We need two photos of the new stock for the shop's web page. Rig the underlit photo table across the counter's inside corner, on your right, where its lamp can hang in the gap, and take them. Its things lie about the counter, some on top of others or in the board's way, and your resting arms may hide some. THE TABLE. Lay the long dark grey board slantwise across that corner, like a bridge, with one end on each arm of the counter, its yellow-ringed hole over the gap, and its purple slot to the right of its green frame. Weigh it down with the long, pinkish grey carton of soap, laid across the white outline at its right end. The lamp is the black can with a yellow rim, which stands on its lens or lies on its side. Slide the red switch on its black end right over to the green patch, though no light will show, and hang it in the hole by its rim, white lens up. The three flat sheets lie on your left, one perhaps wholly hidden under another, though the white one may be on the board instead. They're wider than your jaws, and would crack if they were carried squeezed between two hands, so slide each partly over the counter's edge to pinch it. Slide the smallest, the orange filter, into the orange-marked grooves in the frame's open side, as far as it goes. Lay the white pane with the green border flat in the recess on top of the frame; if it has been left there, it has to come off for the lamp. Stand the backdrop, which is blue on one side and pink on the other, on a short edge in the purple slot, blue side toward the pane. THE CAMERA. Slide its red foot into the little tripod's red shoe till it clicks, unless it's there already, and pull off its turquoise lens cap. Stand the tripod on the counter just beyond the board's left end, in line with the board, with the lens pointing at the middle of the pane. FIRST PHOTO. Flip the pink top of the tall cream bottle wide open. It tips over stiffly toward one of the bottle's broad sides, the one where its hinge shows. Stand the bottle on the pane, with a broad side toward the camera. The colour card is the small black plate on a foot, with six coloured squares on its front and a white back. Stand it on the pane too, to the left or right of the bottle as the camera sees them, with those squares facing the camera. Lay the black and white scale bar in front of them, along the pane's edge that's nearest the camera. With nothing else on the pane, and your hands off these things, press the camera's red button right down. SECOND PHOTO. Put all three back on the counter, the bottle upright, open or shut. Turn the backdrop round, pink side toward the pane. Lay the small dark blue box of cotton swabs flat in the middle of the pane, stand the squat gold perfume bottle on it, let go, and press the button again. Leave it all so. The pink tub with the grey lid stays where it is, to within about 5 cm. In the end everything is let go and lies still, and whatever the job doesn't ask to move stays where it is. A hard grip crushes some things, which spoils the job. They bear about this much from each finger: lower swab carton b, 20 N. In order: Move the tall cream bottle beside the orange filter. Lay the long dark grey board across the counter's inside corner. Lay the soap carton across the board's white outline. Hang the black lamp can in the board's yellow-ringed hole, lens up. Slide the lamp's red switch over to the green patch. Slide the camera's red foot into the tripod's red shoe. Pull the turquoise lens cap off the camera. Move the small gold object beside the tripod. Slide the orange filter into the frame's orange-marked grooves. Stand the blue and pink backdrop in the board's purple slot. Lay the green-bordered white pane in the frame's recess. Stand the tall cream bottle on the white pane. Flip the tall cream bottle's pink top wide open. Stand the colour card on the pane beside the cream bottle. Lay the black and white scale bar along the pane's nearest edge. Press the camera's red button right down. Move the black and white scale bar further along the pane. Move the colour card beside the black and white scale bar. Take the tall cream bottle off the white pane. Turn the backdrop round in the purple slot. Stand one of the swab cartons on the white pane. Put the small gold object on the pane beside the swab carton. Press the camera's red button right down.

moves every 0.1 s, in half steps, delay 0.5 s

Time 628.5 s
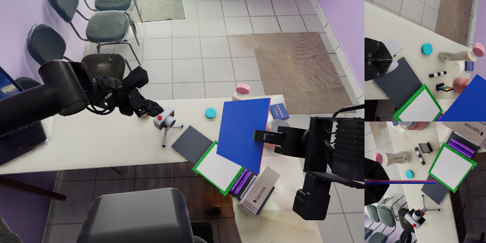C563 R548632312475584549404472500005e612605227 L481679355562577515523500403000e379612293

R495490506519472482496
R496492504516472481496
R496494504514470481496
R498494502514470481496
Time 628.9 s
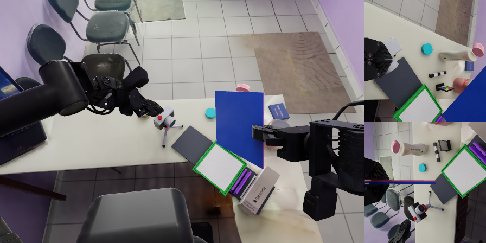C563 R547629314472578556404482477005e613607231 L481679355562577515523500403000e379612293

R498498500512470479496
R500500500510472479496
R500500502507484487496
R500496502504496498496
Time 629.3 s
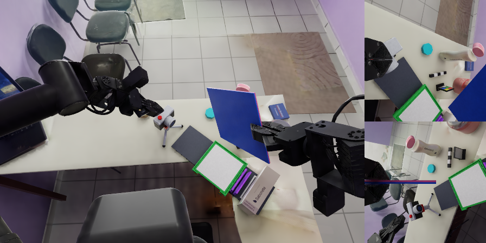C563 R546629315470575559410499456005e613609237 L481679355562577515523500403000e379612293

hold
hold
hold
hold
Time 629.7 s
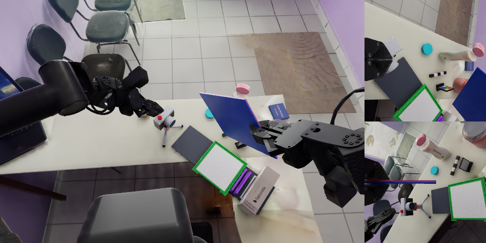C563 R546629315469575558422514439005e613609244 L481679355562577515523500403000e379612293

R504504498503488488496
R502514496511480483496
R498506496501480486496
R507502493503482488496e498464448
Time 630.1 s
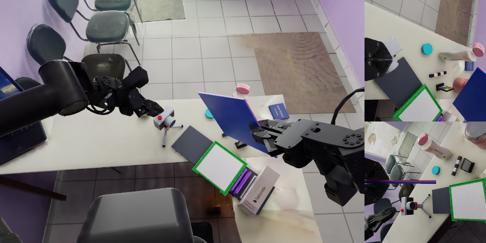C563 R546629315468575558423515438005e613609244 L481679355562577515523500403000e379612293

R508506495496484482496e486432411
R503512492496478476496e473412390
R509522487497468466496e485454445
R508528481497462466496e500504496
R502526482498464474496
